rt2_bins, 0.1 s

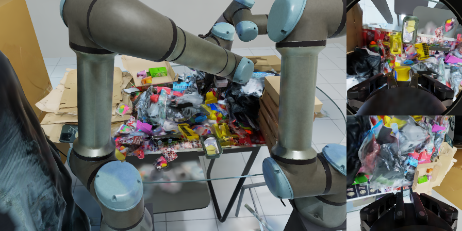R 712 -55 234, 32 46 -83, -13 89 44, 20. L 462 -47 152, 20 2 -98, -5 100 1, 51. Camera -465 227 784, 79 -10 -61, -13 -99 0

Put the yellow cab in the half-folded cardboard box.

0 128 128 128 128 128 128 198 145 140 133 128 128 130 225
